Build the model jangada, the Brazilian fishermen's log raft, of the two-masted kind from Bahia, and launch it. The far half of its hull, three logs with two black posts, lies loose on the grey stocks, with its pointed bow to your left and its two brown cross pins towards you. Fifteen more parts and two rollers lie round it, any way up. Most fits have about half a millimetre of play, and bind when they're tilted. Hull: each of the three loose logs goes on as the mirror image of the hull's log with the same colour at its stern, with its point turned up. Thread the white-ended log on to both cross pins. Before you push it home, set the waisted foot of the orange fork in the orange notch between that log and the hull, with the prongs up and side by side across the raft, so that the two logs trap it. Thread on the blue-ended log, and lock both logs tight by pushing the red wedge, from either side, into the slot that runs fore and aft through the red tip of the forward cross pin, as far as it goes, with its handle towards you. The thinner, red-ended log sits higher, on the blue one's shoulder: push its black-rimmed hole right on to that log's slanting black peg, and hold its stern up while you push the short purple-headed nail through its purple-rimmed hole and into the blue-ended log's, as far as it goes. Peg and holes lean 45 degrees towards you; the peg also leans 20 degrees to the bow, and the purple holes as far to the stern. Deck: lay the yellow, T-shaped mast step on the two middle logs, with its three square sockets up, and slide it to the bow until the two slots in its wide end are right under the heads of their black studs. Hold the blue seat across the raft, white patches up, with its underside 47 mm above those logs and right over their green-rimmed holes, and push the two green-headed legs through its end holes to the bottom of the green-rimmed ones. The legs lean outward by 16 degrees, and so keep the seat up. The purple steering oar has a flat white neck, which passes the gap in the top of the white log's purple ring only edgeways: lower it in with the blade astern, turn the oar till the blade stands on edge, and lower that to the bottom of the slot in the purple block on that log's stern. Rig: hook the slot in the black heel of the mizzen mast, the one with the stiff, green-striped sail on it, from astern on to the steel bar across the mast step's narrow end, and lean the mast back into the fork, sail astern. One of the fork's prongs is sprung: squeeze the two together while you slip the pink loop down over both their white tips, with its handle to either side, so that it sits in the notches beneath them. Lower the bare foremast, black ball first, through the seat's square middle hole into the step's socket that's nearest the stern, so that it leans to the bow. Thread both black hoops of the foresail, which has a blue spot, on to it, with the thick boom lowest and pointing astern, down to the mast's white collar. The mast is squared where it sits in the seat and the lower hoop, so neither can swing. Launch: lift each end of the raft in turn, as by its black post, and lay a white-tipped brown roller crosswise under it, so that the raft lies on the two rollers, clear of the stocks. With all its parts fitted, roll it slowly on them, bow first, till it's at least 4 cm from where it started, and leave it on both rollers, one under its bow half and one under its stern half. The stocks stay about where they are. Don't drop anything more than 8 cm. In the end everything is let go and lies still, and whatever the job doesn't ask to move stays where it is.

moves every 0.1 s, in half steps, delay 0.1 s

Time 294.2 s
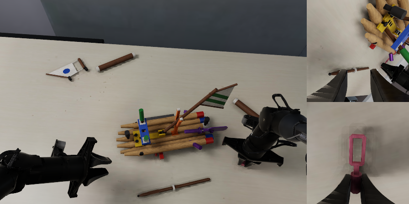C557 R568683314497600491590499457011 L467660304572564527536432564027

R501502512502506502490
R501500508
R499500508
R499500506
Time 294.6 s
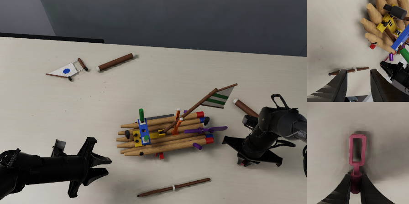C557 R568684314497600492590499456011 L467660304572564527536432564027

R499500506
R500500504
hold
hold
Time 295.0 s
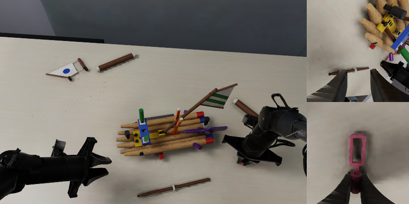C557 R568684315496600492589500455011 L467660304572564527536432564027

hold
hold
R500500500500500500524
R500500500500500500524
R500500500500500500518
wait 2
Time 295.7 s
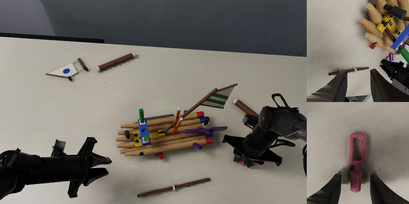C557 R568684315496600492589500455033 L467660304572564527536432564027

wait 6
R500490496500498500500
R499482494502496502500
R497468492513504511500
R495454492524512518500
R493460489541524524500
